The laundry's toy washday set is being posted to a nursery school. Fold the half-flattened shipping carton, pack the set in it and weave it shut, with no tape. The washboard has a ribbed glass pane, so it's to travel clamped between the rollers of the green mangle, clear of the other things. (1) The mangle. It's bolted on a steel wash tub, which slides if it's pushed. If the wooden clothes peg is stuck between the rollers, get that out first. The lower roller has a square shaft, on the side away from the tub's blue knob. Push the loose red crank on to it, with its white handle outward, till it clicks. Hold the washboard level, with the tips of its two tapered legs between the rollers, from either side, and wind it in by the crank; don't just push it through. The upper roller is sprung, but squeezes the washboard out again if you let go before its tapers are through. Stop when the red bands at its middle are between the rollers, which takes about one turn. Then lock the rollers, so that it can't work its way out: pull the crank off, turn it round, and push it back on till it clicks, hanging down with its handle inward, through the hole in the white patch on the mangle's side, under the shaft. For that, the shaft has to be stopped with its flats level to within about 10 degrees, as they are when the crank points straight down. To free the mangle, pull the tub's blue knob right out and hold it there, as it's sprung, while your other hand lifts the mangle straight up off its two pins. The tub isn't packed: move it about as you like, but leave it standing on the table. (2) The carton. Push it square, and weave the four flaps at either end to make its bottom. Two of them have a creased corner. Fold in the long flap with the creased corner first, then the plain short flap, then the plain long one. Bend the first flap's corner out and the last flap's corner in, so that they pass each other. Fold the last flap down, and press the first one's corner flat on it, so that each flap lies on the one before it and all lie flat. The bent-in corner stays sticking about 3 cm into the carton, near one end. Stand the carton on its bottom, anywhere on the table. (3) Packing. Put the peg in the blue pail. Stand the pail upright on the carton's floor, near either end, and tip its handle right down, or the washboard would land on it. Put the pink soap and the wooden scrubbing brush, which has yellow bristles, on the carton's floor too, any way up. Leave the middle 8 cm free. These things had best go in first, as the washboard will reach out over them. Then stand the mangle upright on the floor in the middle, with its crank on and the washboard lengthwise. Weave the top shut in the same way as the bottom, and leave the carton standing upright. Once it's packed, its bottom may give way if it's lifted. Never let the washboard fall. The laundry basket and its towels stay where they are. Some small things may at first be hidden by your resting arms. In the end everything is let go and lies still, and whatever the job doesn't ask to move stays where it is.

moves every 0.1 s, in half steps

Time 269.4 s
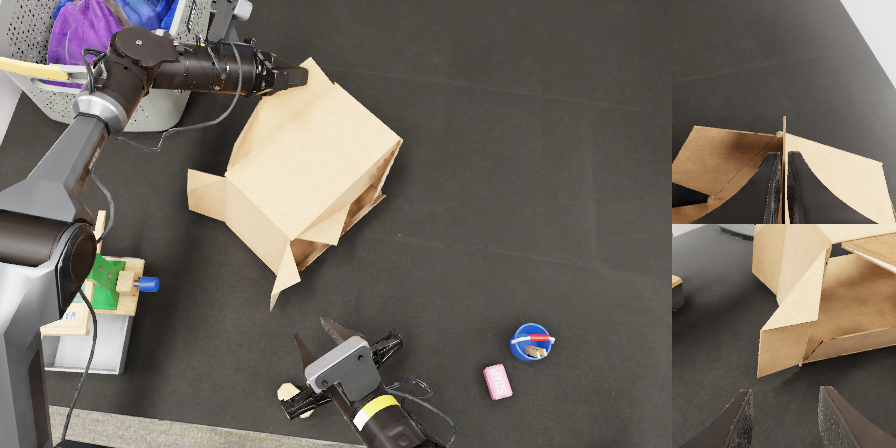C568 R488689289447544572583514553034 L486672372582550527555441442003

R475464508430504545500 L498494502
R467472511428504535500 L498494502
R465482511431504525500 L496494503
R466490513438508507500 L496494503
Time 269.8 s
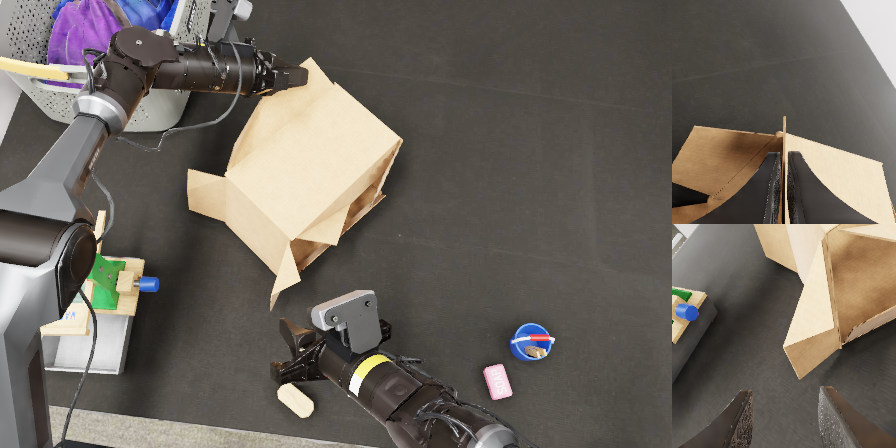C568 R483685291439559553579548537034 L486672372582550527555441442003

R468494517445512496500 L496494503
R467498519453516485500 L496494503
R469506519456520478500 L496494503
R471520521462536463500 L496494503
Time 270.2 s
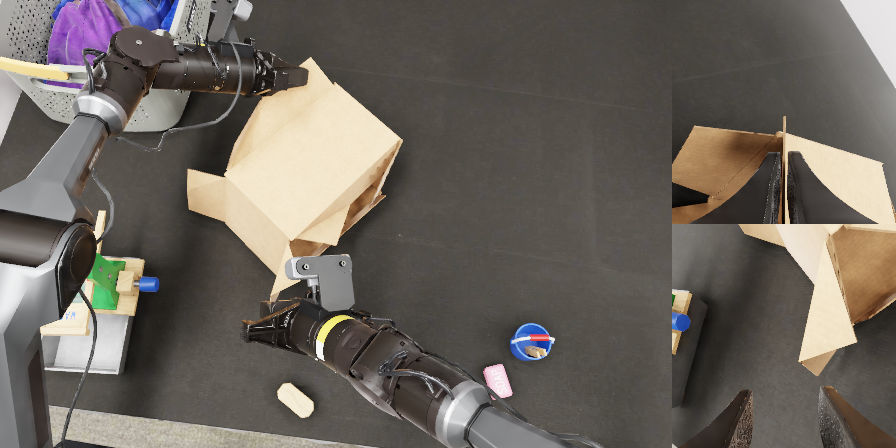C568 R478684294447573542584551518034 L486672372582550527555441441003

R471530521468546450500 L498494502
R480540515483558444500 L499494504
R494544511499564439500 L498496502
R501546506510558448500 L496494503
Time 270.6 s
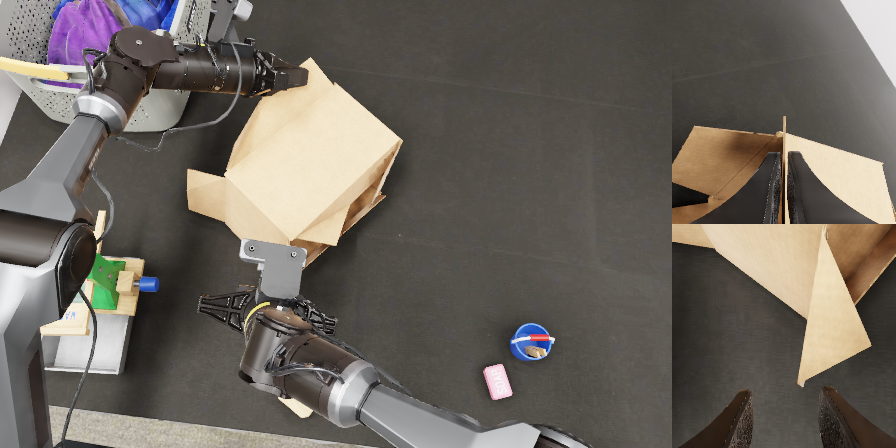C568 R473690297483589542596524488034 L486672372582550527555441441003

R503546506516550457500 L498494502
R504530501512530474500 L499494504
R504512499506516487500 L497494505
R502498500503506495500 L497494505
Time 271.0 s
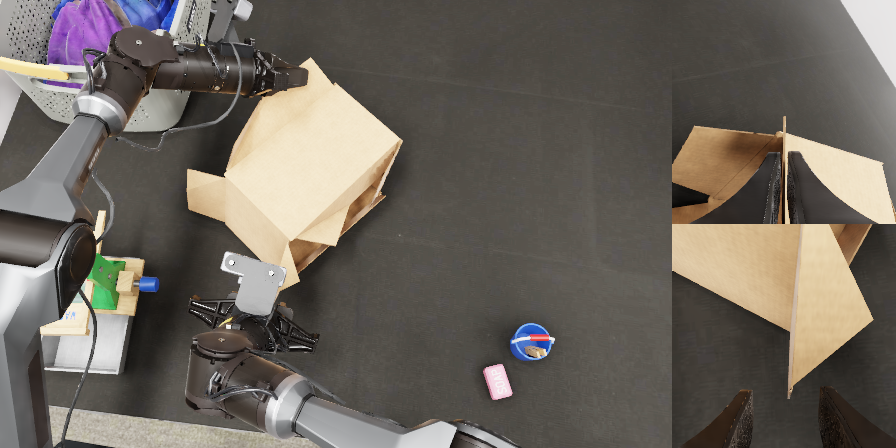C568 R473696298508587549595508471034 L486672372582550527555441441003

R498494500 L499496504
R498496500 L499494504
L497494505
L497496505
L499494504
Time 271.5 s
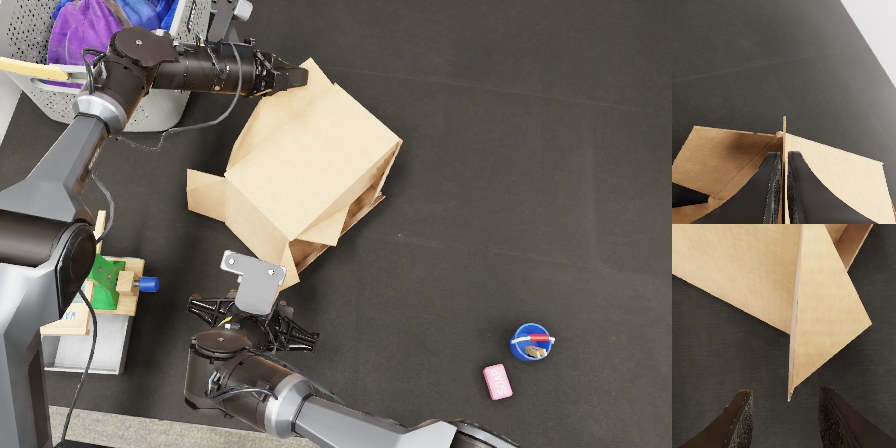C568 R473696298508587549595508470034 L486672372582550527555441441003

L497494505
L497494505
L499494504
L499494504
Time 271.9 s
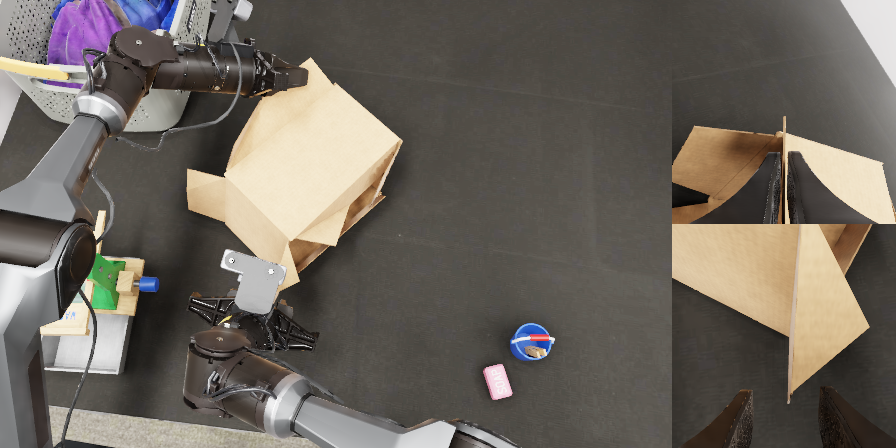C568 R473695298509586549595508470034 L486672372582550527555441441003

L497496505
L497494505
L499494504
L499494504
L497496505
L497494505
L499494504
L499494504
L499494504
L497494505
L497494505
L497494505
L499496504
R506522511 L499496504
R510544523 L497496505
R508550525 L499496504
R508546525 L499496504
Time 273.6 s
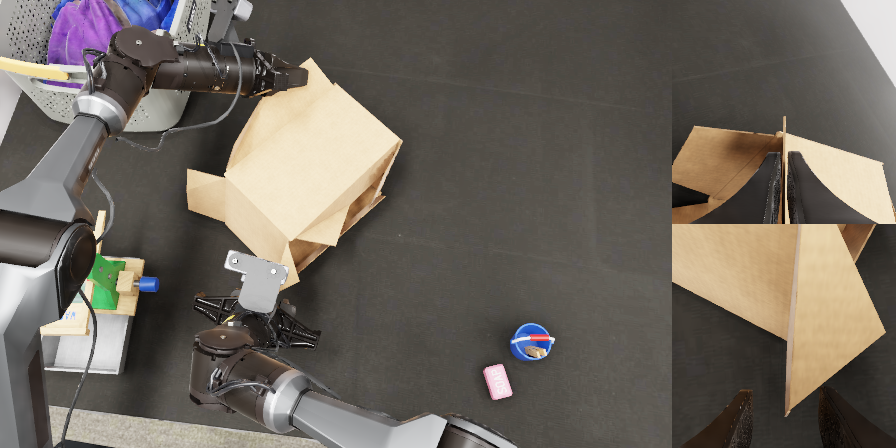C568 R474701300510586549595507470034 L486672372582550527555441441003

R507528517 L499496504
R504514512 L499496504
R503506506500500502490 L499496504
R503506506500500502490 L499496504
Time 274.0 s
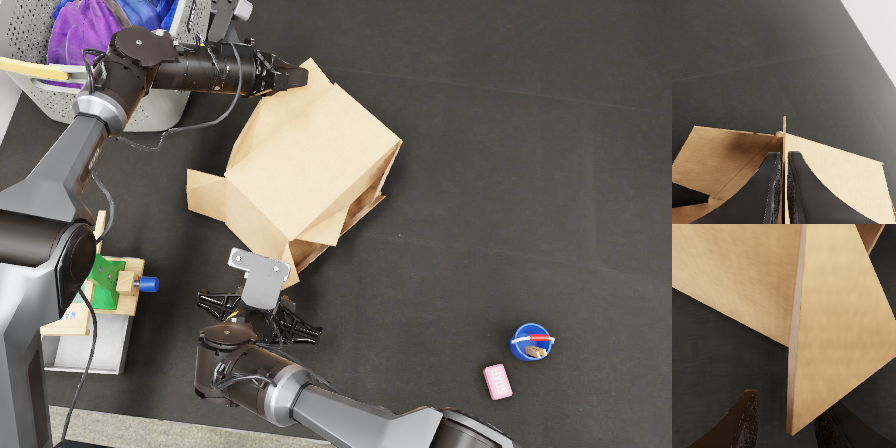C568 R474703301509586550595507470026 L486672372582550527555441441003

R503506506498500502482 L499496504
R505504503498500500485 L498496502
R505504503498500500493 L498496502
R503504504 L498496502
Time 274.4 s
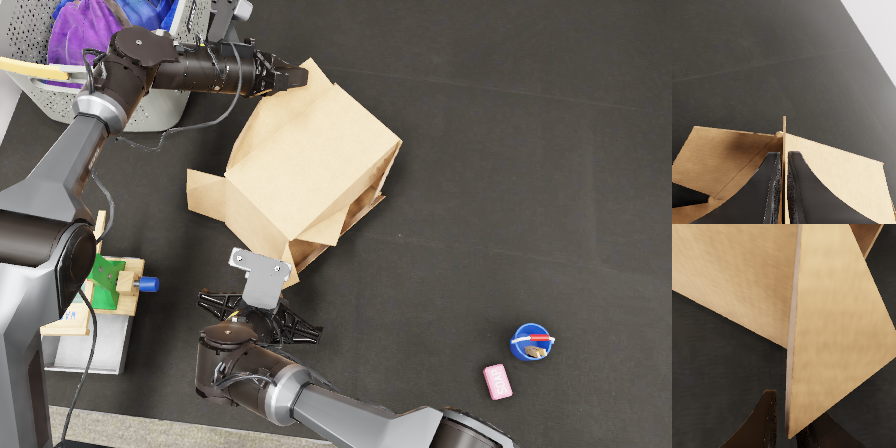C568 R475703302509586550595507470009 L486672372582550527555441441003

R501504504 L498496502
R501504504 L498496502
R501504504 L498496502
R501504504498500502495 L498496502
R500504502500500502495 L498496502
R500504500 L498496502
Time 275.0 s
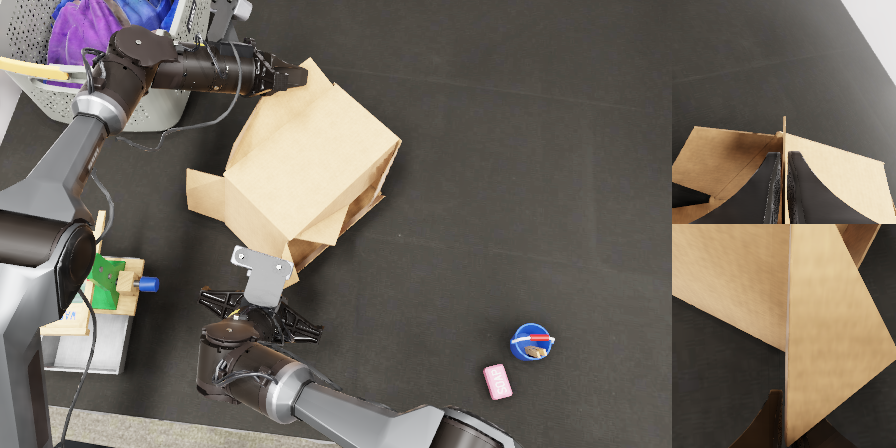C568 R475703302510586550595508469003 L485672372582550527555442441003

R502504498
R502506498
R502506500
R502504500
R506506501504492497500
R513508504507486495500
R519510507513478490500
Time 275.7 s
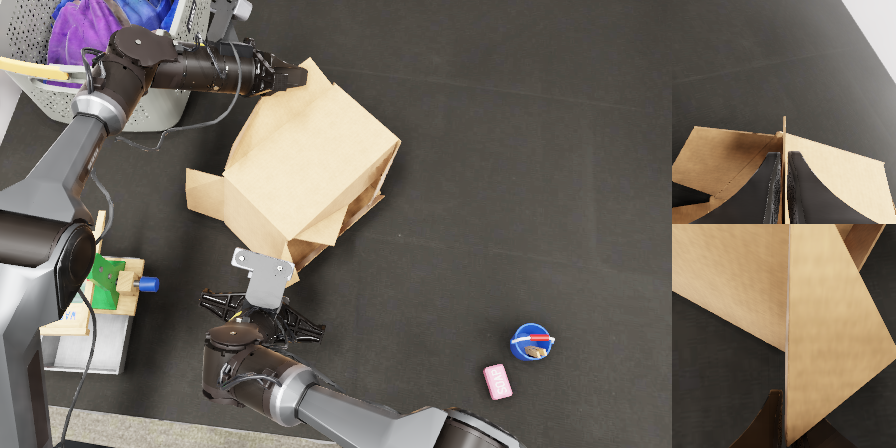C568 R475703302507585552596508473003 L485671372582551527556442440003

R526510512516474487500
R529512516516472485500
R531512518514474488500
R529512516510482488500 L504502499
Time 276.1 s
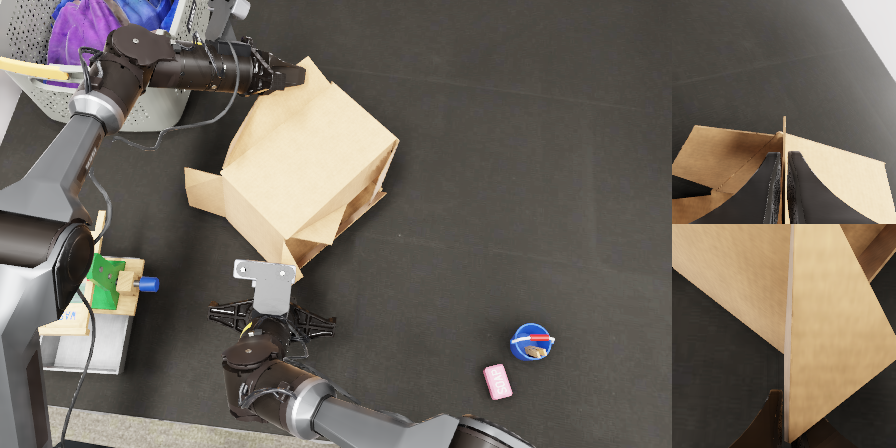C568 R477703303502581559599506488003 L485671372582551527556443440003

R529510516509486491500 L506502499
R531510518508486489500 L506502499
R531510518508488489500 L506502499
R533510519508488489500 L506504499
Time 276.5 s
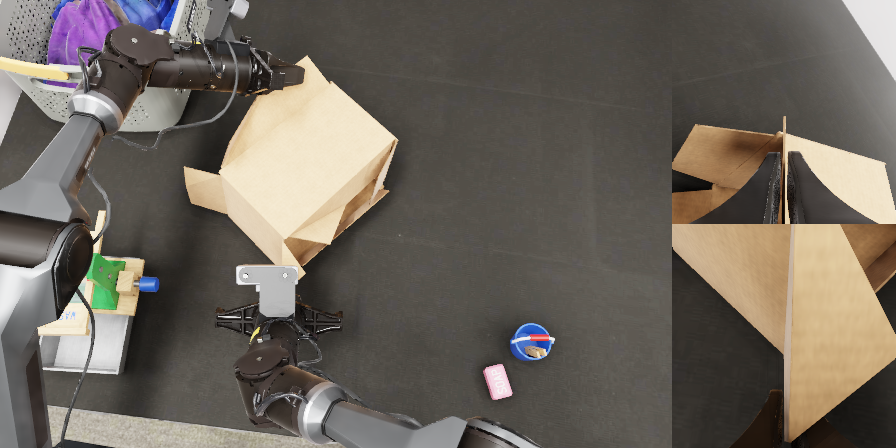C568 R478704304498578563600504499003 L484671373582551527556443440003

R535512519508488489500 L508504499
R535510519506490489500 L508504497
R533510517503496491500 L508504497
R530510514501502492500 L508504497
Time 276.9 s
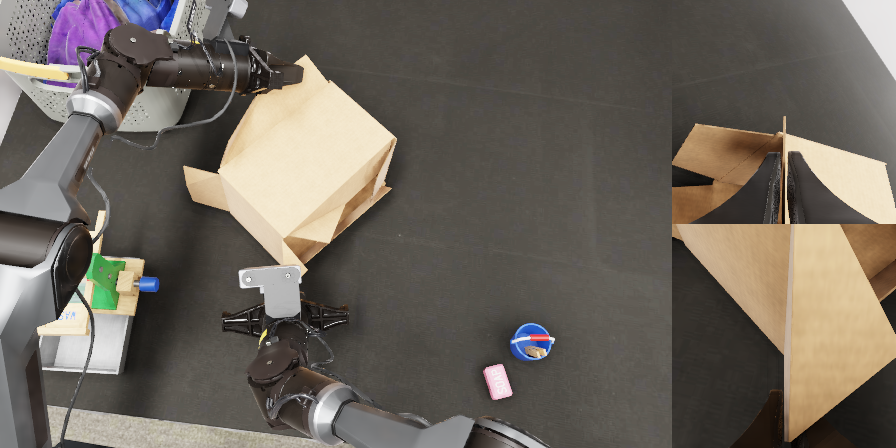C568 R479704305495576565600502506003 L484671373582551528556443440003

R528510512501504494500 L508504497
R528508512501504494500 L508504497
R528510512501504494500 L508504497
R528508512499504494500 L508504497
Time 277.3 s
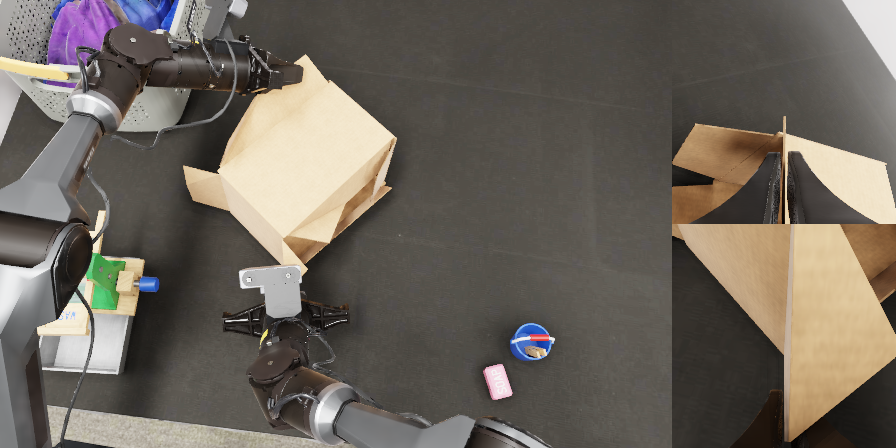C568 R480704305494576565600501507003 L484671373581551528556443440003

R528508510499506494500 L508504497
R526508510499506494500 L508504499
R528508510499506494500 L506504499
R528508510499506494500 L506504499
R526508510499506494500 L506504499
R526508510499506494500 L506504499
R528508510499506494500 L506504499
R528508510499506494500 L504504499
R526508510499506494500 L504504499
R528508510499506494500 L506504499
R528508510499506494500 L504504499
R526508510499506494500 L504504499
R526508510499506494500 L506504499
R526508510499506494500 L506504499
R526508510499506494500 L504504499
R528508510499506494500 L504504499
R526508510499506494500 L506504497
R521508507499504494500 L505504495
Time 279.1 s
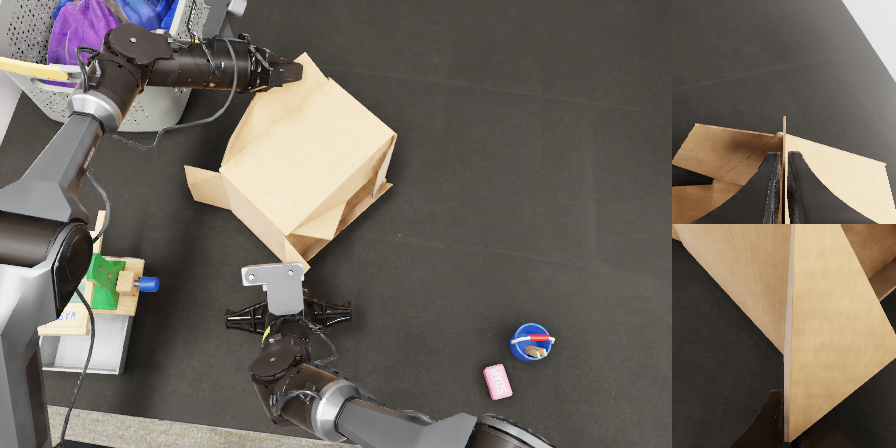C568 R480704306495576565600501507003 L484671374581551529557443441003

R519508505499504494500 L505504493
R519508503499504494500 L505504493
R519506505499504496511 L505504493
R517506507499504496511 L505504493
R511504504500502498524 L505504493
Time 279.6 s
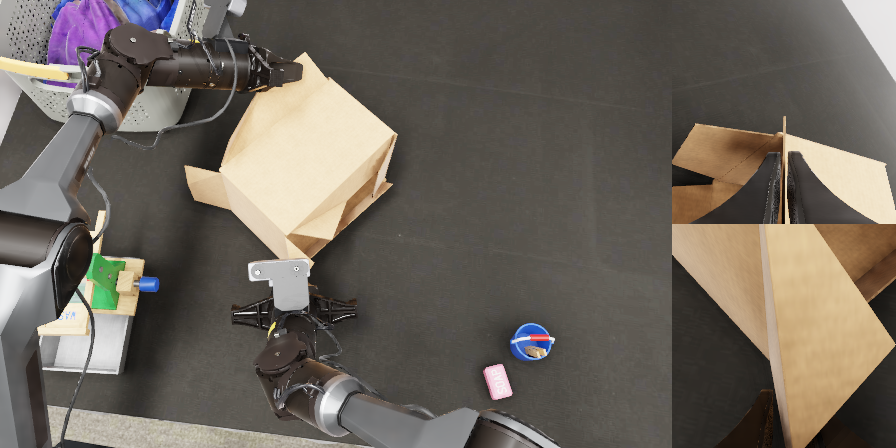C568 R483705308497576565600500504017 L484671374581550529557443441003

R495498495500498500518 L505504493
R488496488500496502508 L505504495
R488494486 L505504495
R490478463 L505502495
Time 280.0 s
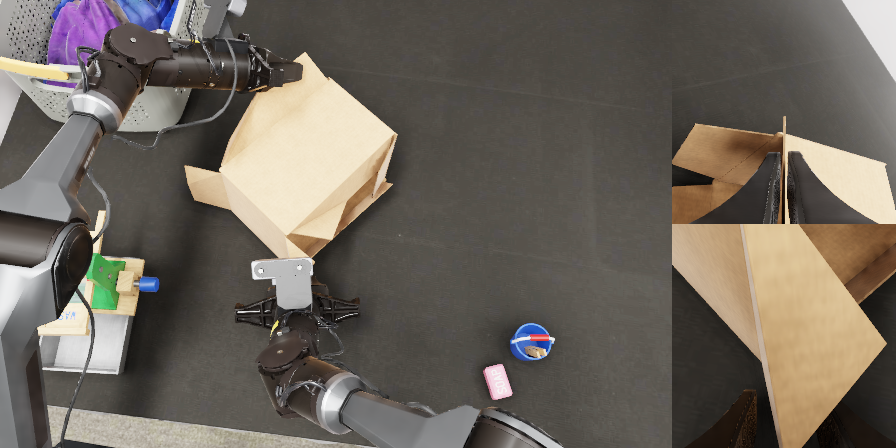C568 R484706308498576565600499504030 L484671374581550529557443441003

R489460443 L505504495
R490440435501496506500 L505504495
R488430435499496508500 L505504495
R491418455490480526500 L505504495
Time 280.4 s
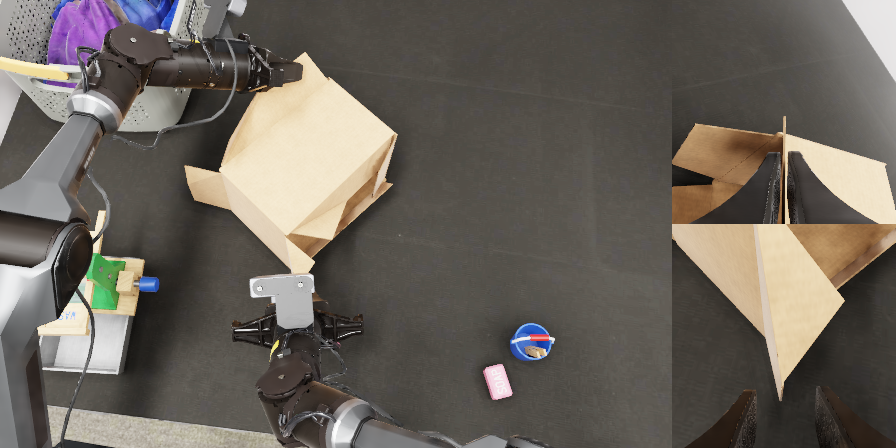C568 R485697300496576564600501506030 L484671374581550529557443441003

R492410471480462541500 L505504495
R496400486486450555500 L503502495
R493392495500444565500 L503502495
R506410501515454556500 L503502495
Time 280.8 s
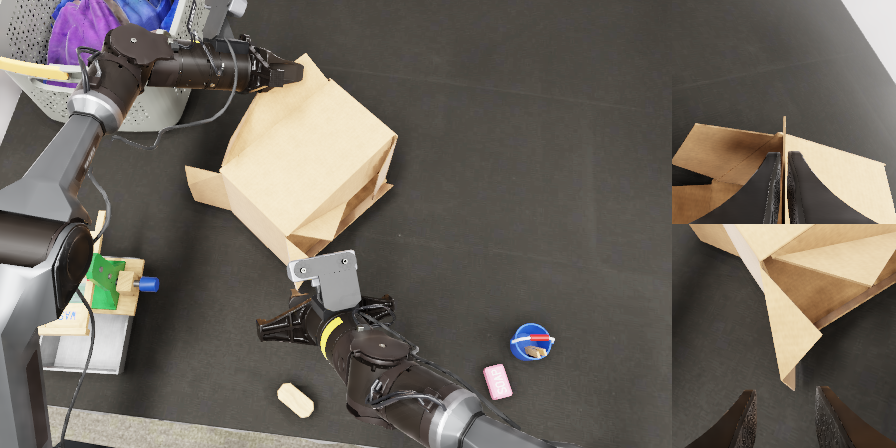C568 R488683299462575554592528527030 L484671374581550529557442441003

R517428507526464549500 L502502498
R526454512530476538500 L502502498
R530470514535482531500 L502502498
R531486518541492520500 L502502498
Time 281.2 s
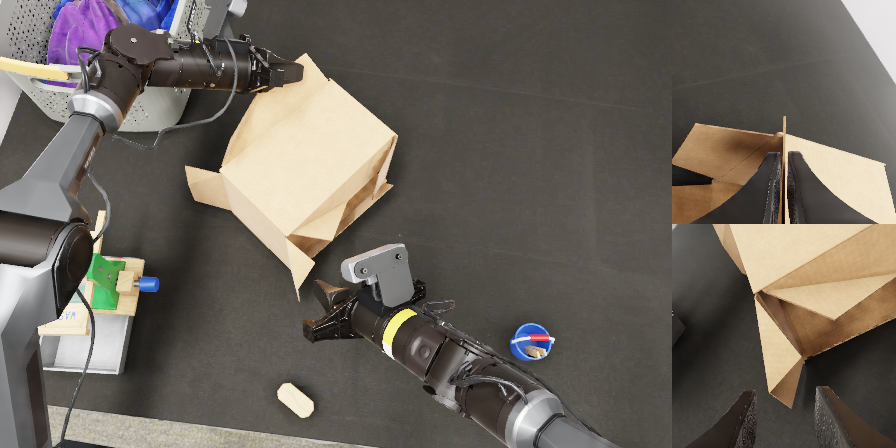C568 R495680301443560556582539542030 L484671374581550529557442441003

R534496521547500513500 L502502498
R525526518558500493500 L502502498
R519556517565500476500
R512572514557498465500
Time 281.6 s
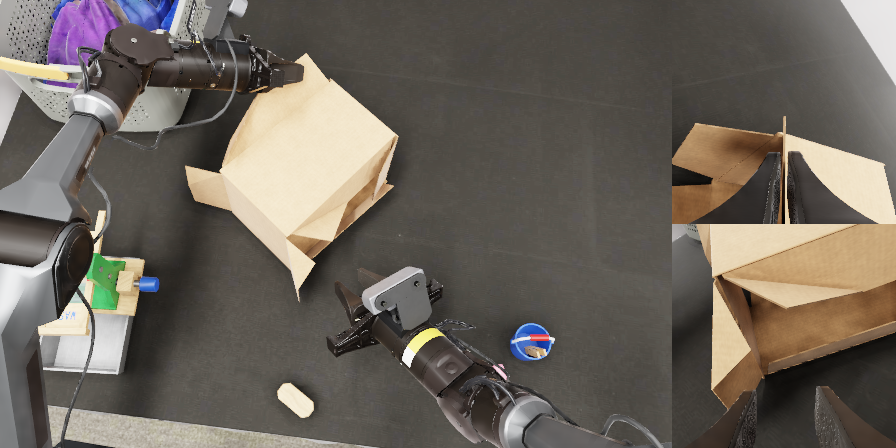C568 R501689304446547570584520551030 L484671373582550528556442441003

R505574509547498462500
R497538505529498477500
R492506501519500491500
R488486500510500500500
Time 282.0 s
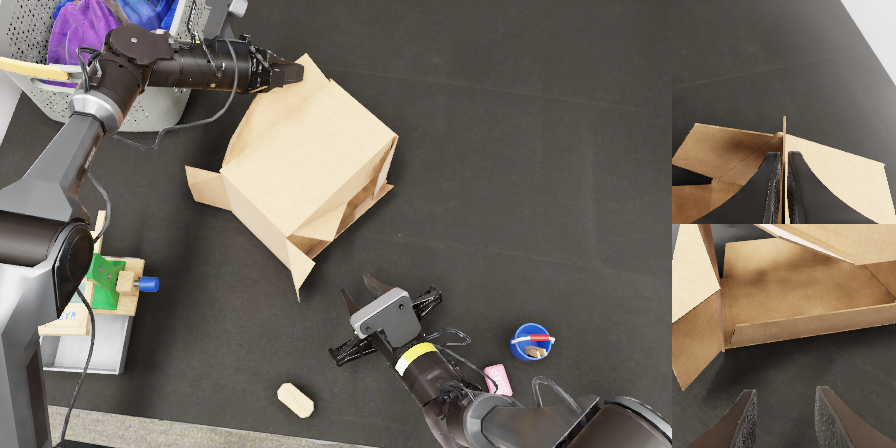C568 R503698305452545575585501553030 L484671373582550528556442441003

R488482500509498505500
R488484500507498505500
R488484498507498505500
R488484498507498505500
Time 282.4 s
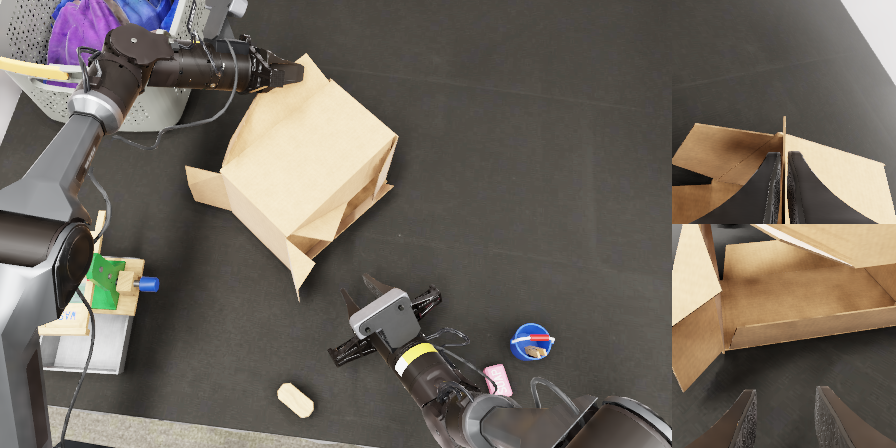C568 R503698305452545576585501553030 L484671373582550528556442441003

R488484498507498505500
R488486498505498505500
R488486498505498503500
R487486496505498503500
R487486496505498503500
R488486498505498505500
R488486498505498505500
R488486498505498505500
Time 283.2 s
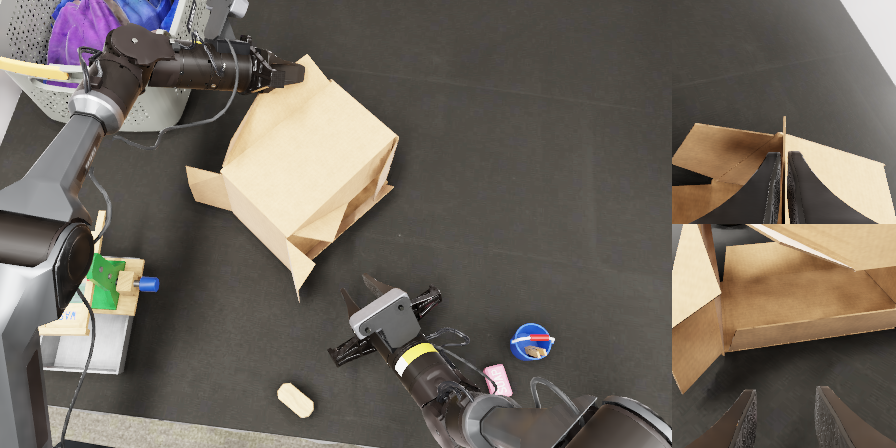C568 R503698305452544576585500553030 L485671373582550528556442441003

R488486498505498505500
R487486496505498505500
R487486496505498505500
R487486496505498505500
R488486498505498505500
R488486498505498505500
R490488498
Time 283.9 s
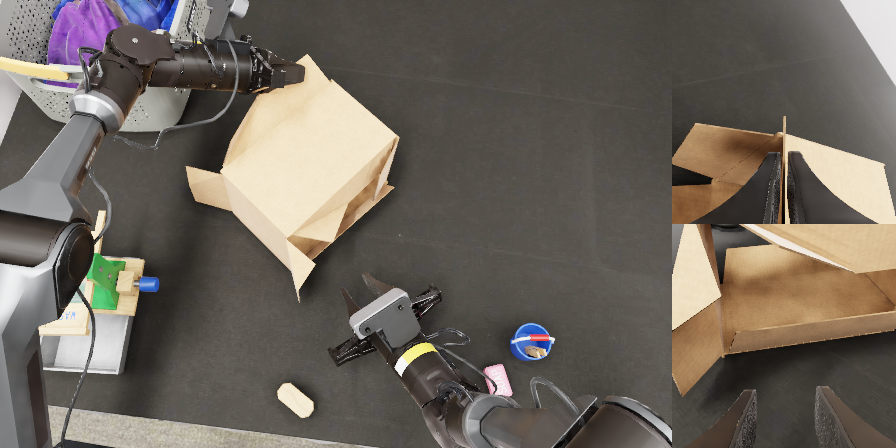C568 R503698305452544576585500553030 L485671373582550528556442441003

R490488498
R490490498
R490490498
R490490498505498503490
R490490498505498503490
R490490498505498503483
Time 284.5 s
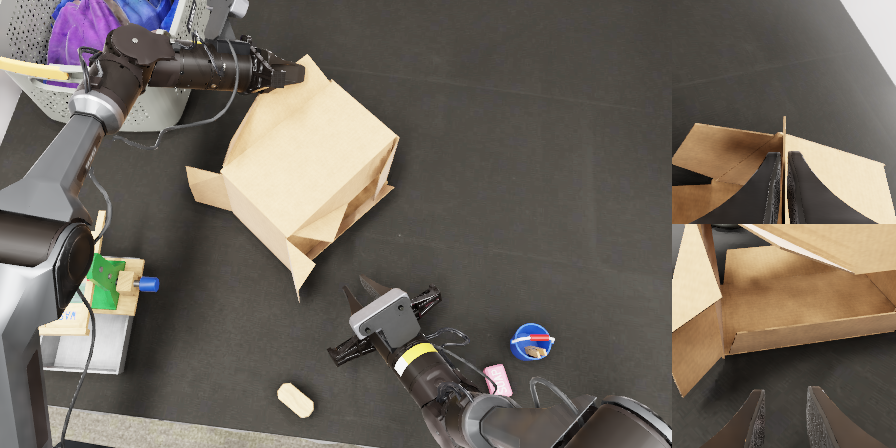C568 R503697306452544576585500553017 L485671373582550528556442441003

R491490497503498504487
R491490497503498504495
R491490497
R490490498
R490490498
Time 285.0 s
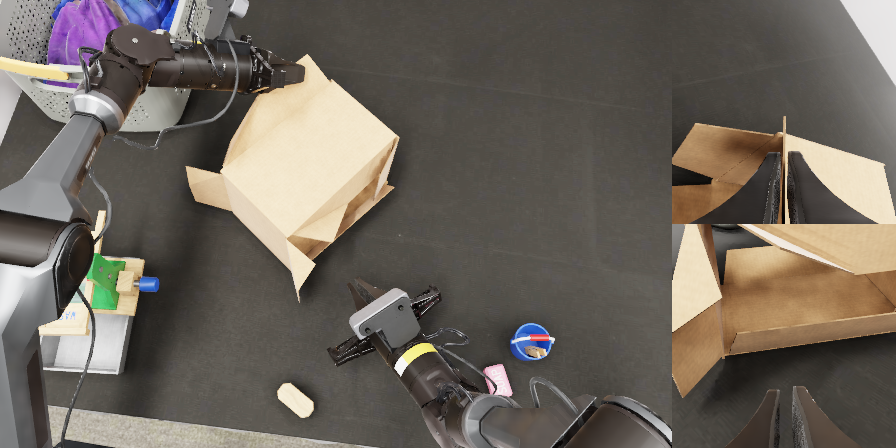C568 R503697306452543576585500553006 L485671373582550528556442441003

R484514515496498499495
R479536534489496496495
R479534532489496496500
R466520542493496497500
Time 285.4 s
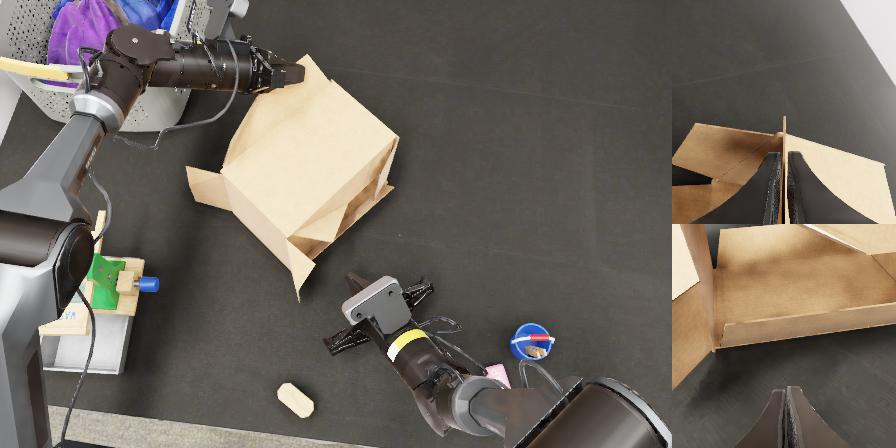C568 R501703310453549573584501554000 L485671373582550528556442441003

R453506552
R441494562
R439488562
R442486555
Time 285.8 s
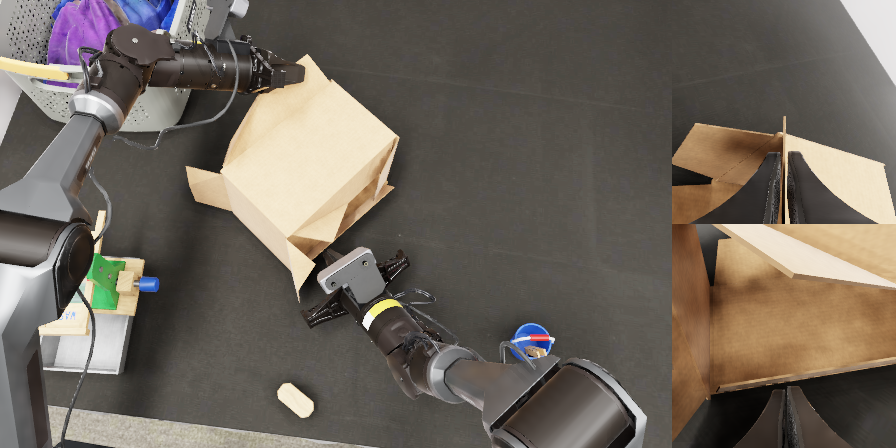C568 R493704319452550572584501555000 L485671373582550528556442441003

R445486549
R455484537
R464478530505498503500
R475476520505500505500
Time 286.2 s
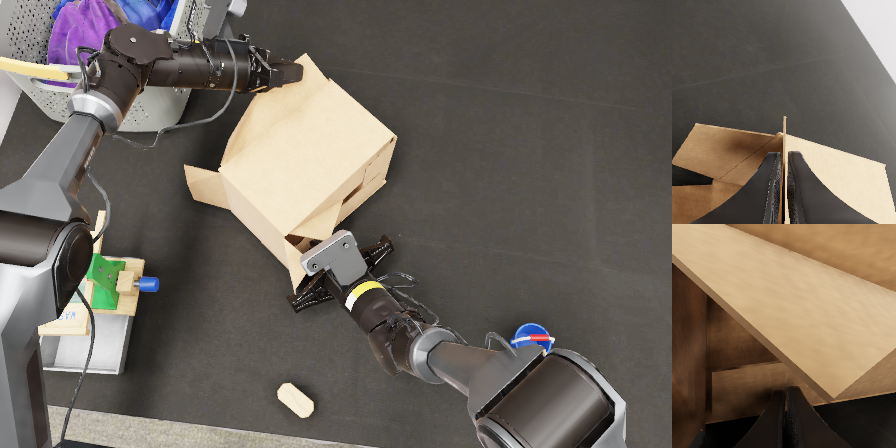C568 R489706323453553570583500555000 L484671374582550529556443440003

R478476515507500507500 L504500497
R500476490507500507500 L505500495
R521478466507500507500 L507500495
R518478469507500507500 L507500495
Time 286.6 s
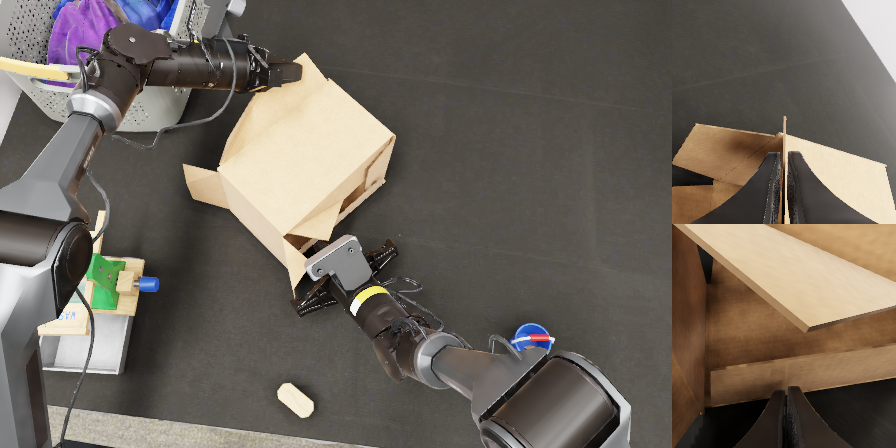C568 R490706322453553571584500555000 L484671374581550529556443440003

R524478460505500505500 L507500495
R529476451507498505500 L505500495
R537478440507498505500 L507500495
R512474431507498505500 L507500495
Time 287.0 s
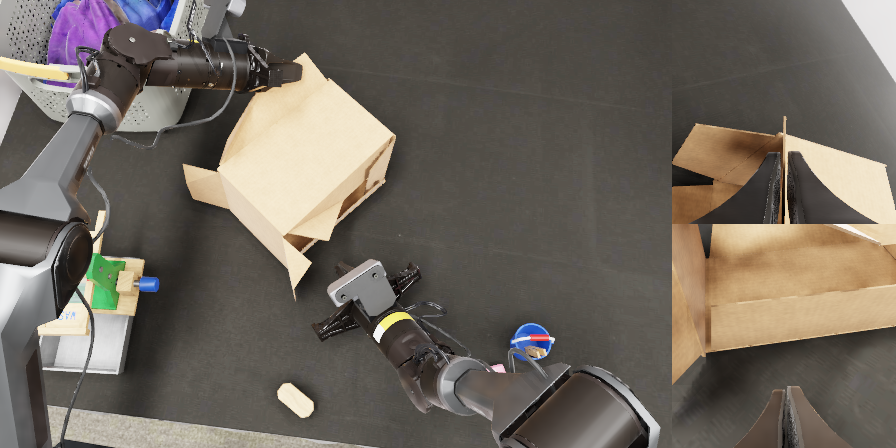C568 R499706312454553571584500554000 L484671374581550529556443440003

R485468425505498507500 L505500495
R474466449505498507500 L505500495
R459466460507500507500 L507500495
R447466459507500505500 L507500495
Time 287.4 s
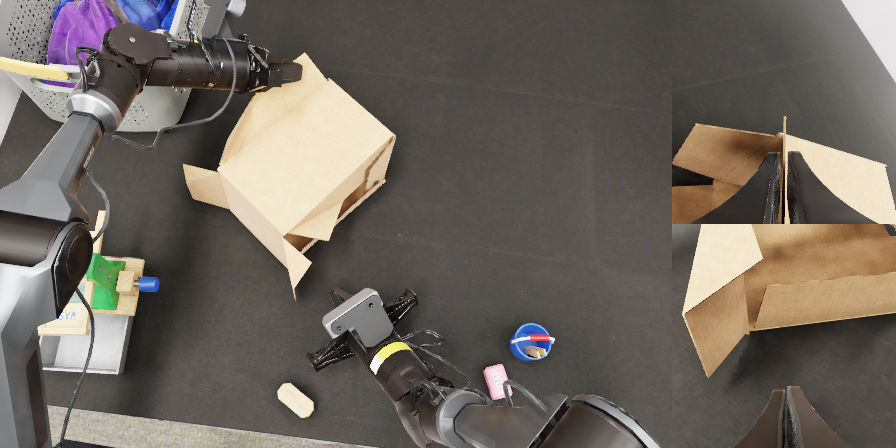C568 R495703303453553571583501555000 L484671374581550529556443440003

R441464456505500505500 L507500495
R432462468505500505500 L505500495
R426464481505500505500 L505500495
R429470509 L507500495
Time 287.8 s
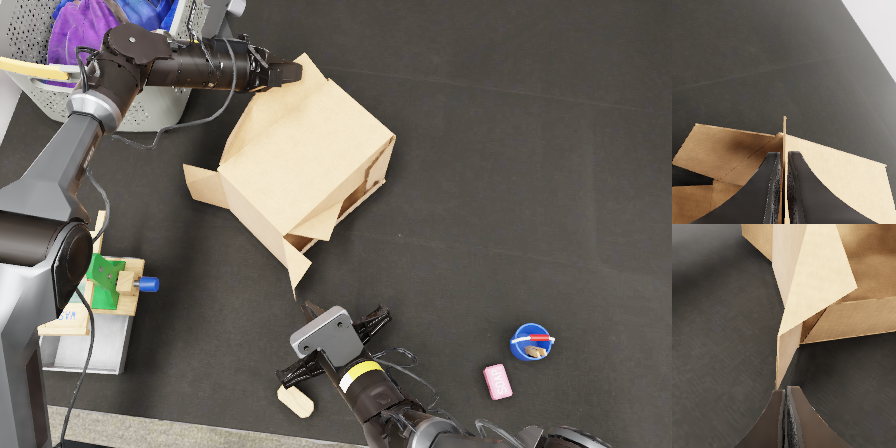C568 R485699298452551572584501555000 L484671374581550529556443440003

R432478531 L505500495
R438488544 L505500495
R445492549 L505500495
R491496534 L507500495
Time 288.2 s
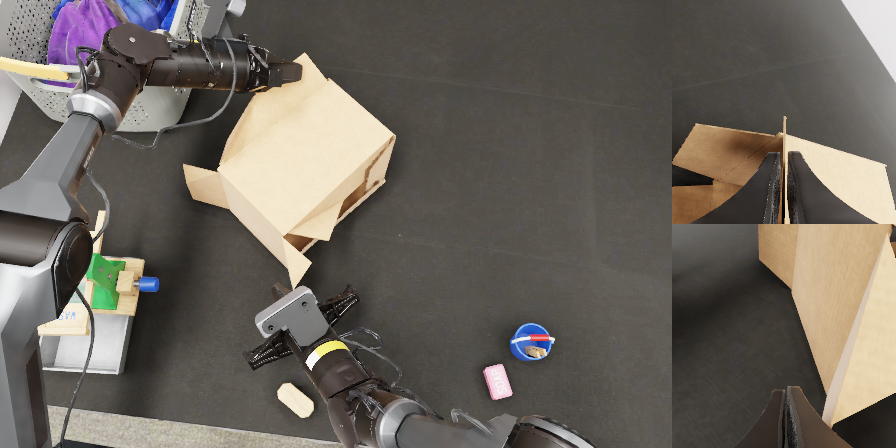C568 R476698305452550572583501555000 L484671374581550529556443440003

R533500517 L505500495
R556512512 L507500495
R558514511 L507500495
R549506531505500505500 L505500495
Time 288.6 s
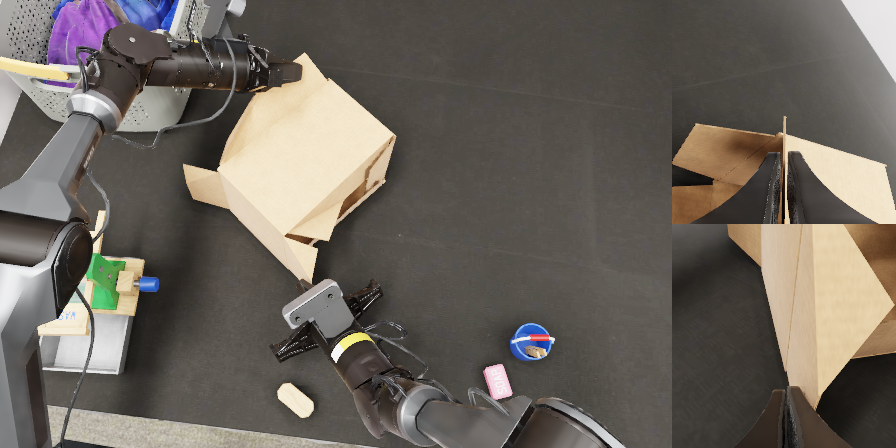C568 R484702306453553571583500555000 L484671374581550529556443440003

R539498547505500505500 L505500495
R520494562505500505500 L507500495
R507492570505500505500 L505500495
R484488569505498505500 L505500495
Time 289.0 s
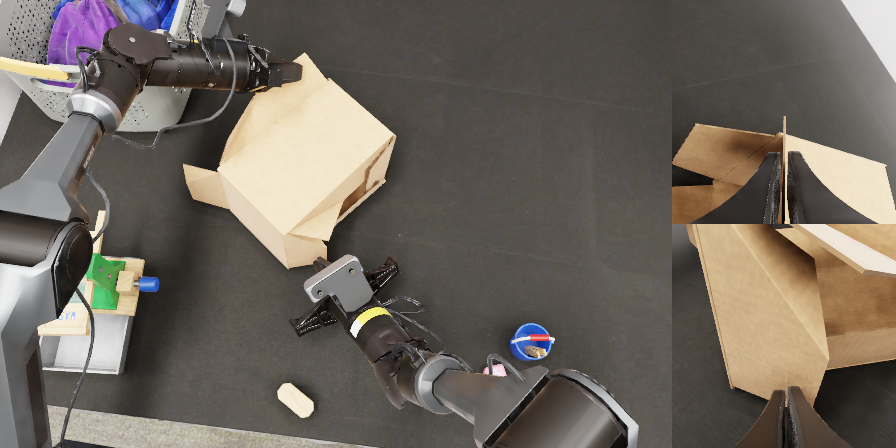C568 R490704316453551572584500555000 L484671374581550529556443440003

R470488565 L507500495
R472488545 L505500495
R480488525 L505500495
R488486512 L507500495
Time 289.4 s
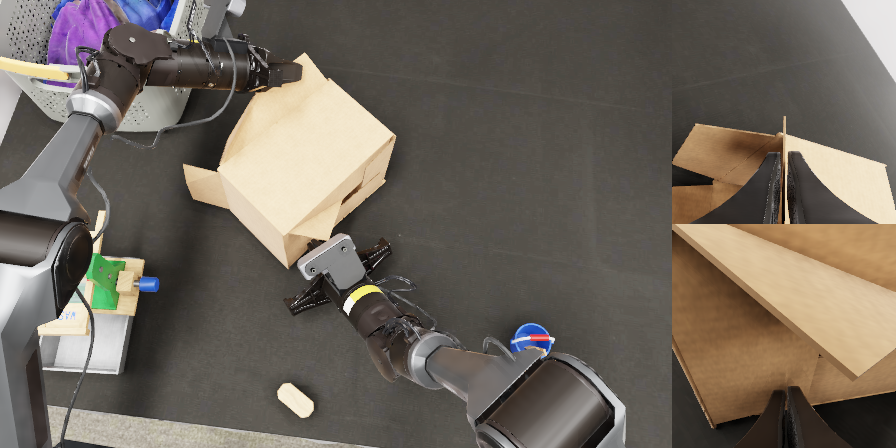C568 R488705322453552571584501555000 L484671374581550529556443440003

R487484510 L505500495
R487482510505500503500 L505500495
R487482510505500503500 L507500495
R502478484505500503500 L505500495
R516472457505500505500 L507500495
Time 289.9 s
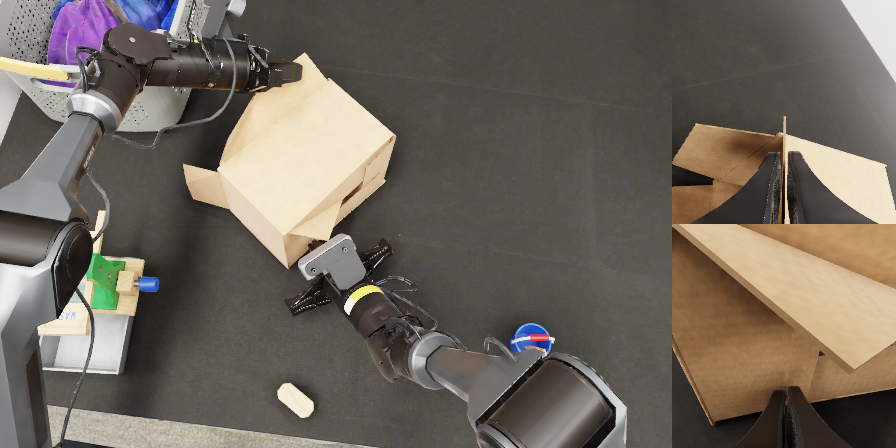C568 R489705321453553571584501555000 L484671374581550529556443440003

R519470453505500505500 L505500495
R525448454509502509500 L505500495
R532428457516506512500 L507500495
R538396474523512517500 L505500495
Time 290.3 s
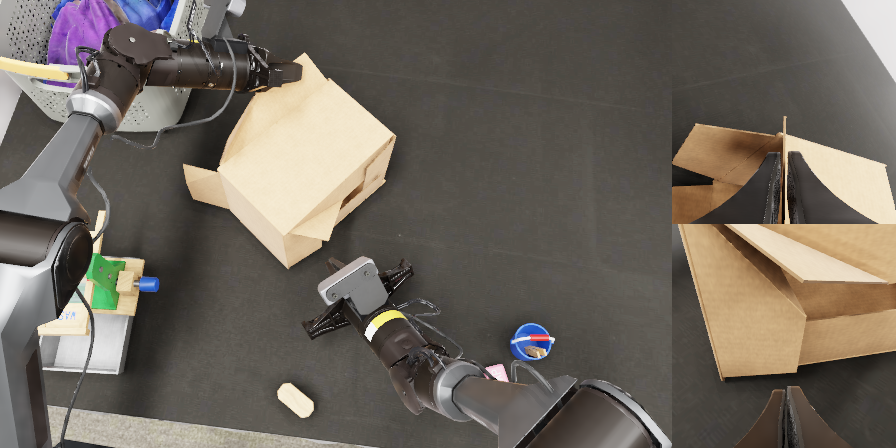C568 R496699313454550573585500553000 L484671374581550529556443440003

R541376492529518520500 L505500495
R525376518527516516500 L505500495
R509386535522510513500 L507502495
R481422545513504508500 L507500495
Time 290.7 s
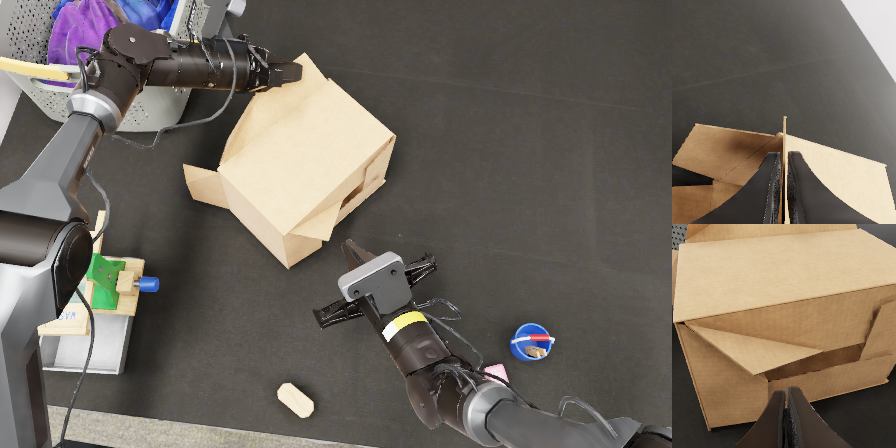C568 R500682316457537582589501546000 L484671374581550529556443440003

R459450553509502505500 L505500495
R465472536505500503500 L505500495
R480488517 L507500495
R483514496 L505500495
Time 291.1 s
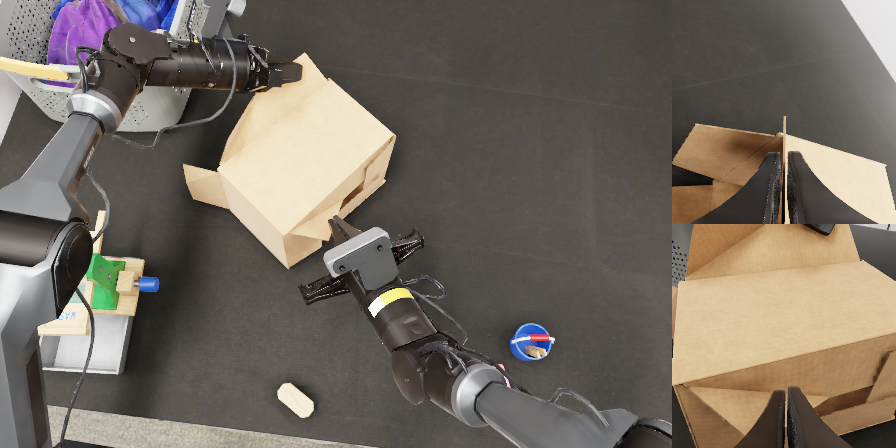C568 R496678321457535583589501546000 L484671374581550529556443440003

R480530487 L505500495
R471540484 L507502495
R467540483 L507500495
R474522490503502506500 L505500495
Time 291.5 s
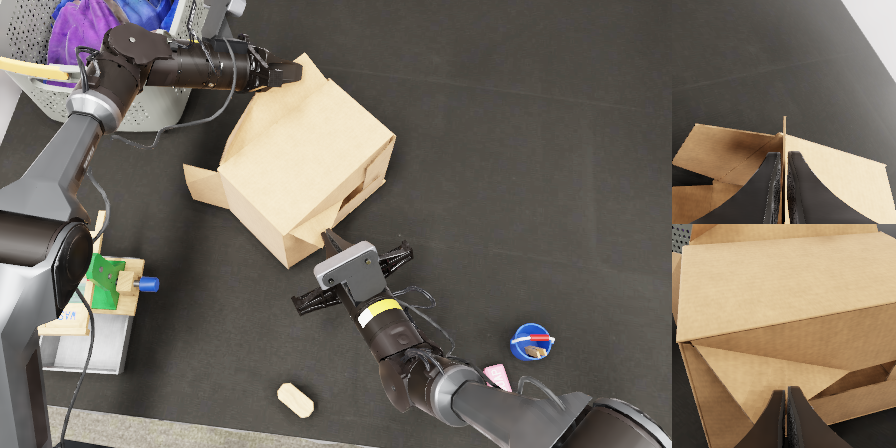C568 R493687319457536583589500546000 L484671374581550529556443440003

R471514498503502506500 L505502495
R466510505505500505500 L507500495
R463506508505500505500 L507500495
R465498509505500505500 L505500495
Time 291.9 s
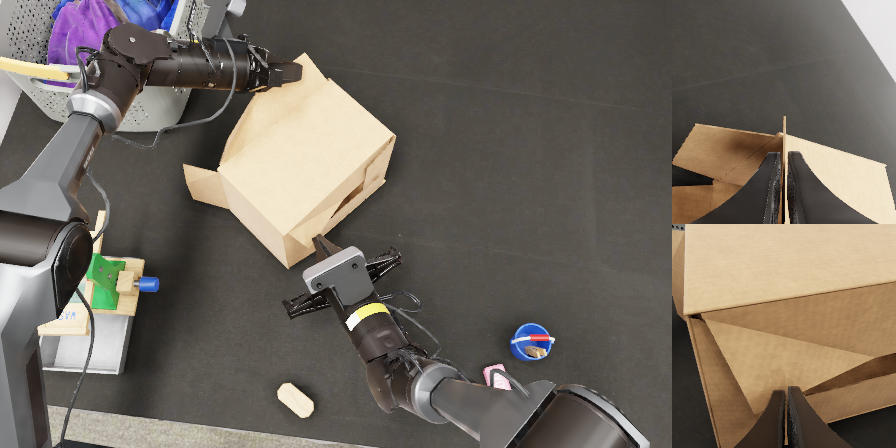C568 R490692320458537583589500546000 L484671374581550529556443440003

R469492511505500505500 L507500495
R472488512505500505500 L505500495
R472488512505500505500 L505500495
R473486510505498505500 L507500495
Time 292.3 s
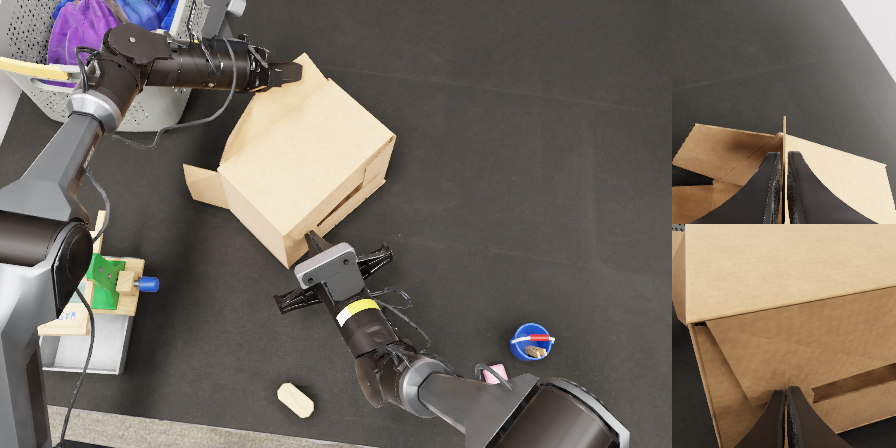C568 R487693322458536583589501545000 L484671374581550529556443440003

R473486510505498505500 L505500495
R473486510 L505500495
R475486510 L507500495
R477484508 L507500495
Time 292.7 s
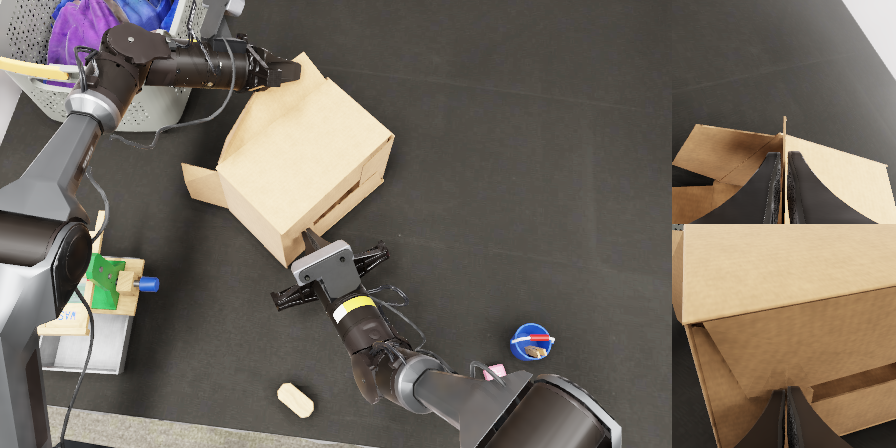C568 R486693322458536583589501545000 L483671374581550529557444440003

R479482505 L509500493
R481482505 L509500493
R480482503 L511502492
R480482503 L511502492
R480482503 L511500492
R480482503 L511500492
R480482503 L511502492
R480482503 L511502492
R481482505 L511500492
R481482505 L511500492
R480482503 L511502492
R480482503 L511502492
R480482503 L511500492
R501482494502496502500 L511500492
R520482485500494500500 L511502492
R542482471498490500500 L511500492
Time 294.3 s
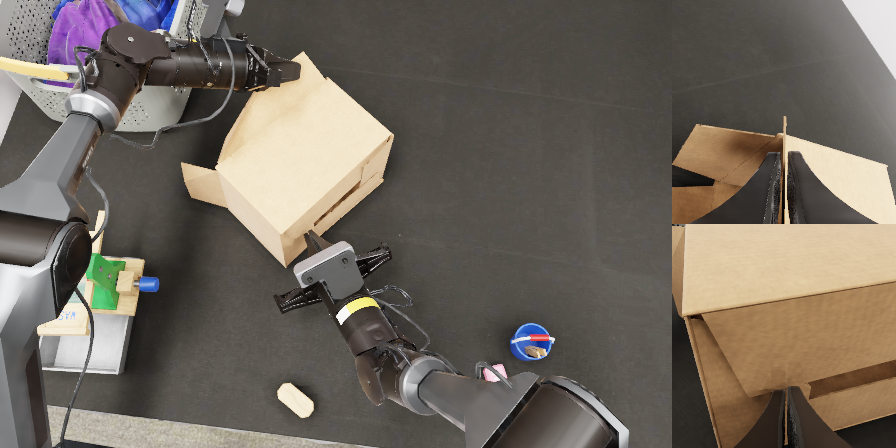C568 R488693321457537582589500546000 L483671374581550529557444440003

R558482467498488500500 L511500492
R556484467498488500500 L511502492
R533482479500490502500 L511502492
R522480483500492502500 L511502492
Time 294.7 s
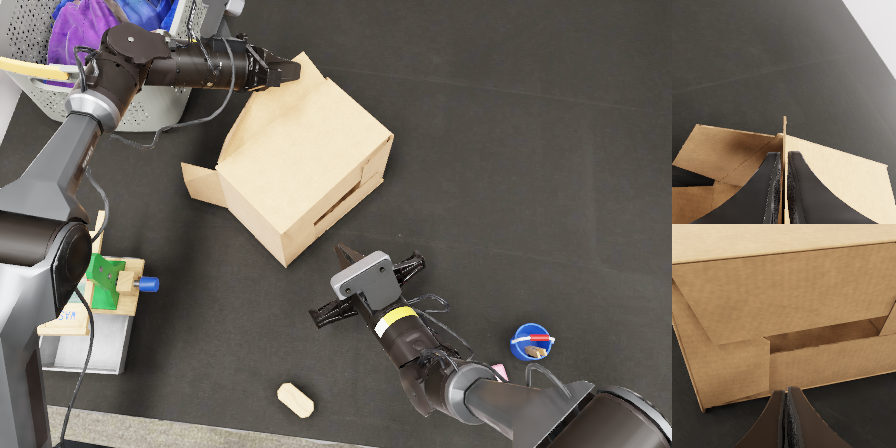C568 R498693317454541579586500551000 L483671374581550529557444440003

R520478483500494502500 L511500492
R522480483500494502500 L511500492
R520486485500494502500 L511502492
R514486488500494502500 L511502492
